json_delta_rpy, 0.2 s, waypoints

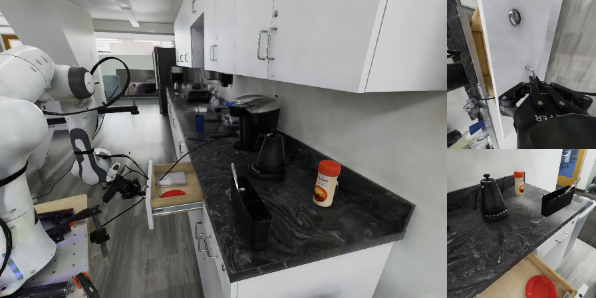R 363 466 63, 77 -14 -63, -61 16 -78, 10. Camera 202 -582 710, 49 79 -37, 85 -53 2

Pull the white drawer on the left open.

{"arm": {"position": {"x": -41.0, "y": 11.7, "z": 1.1}, "rotation": {"roll": 1.5, "pitch": 0.3, "yaw": 0.6}, "grip": 0.00}}
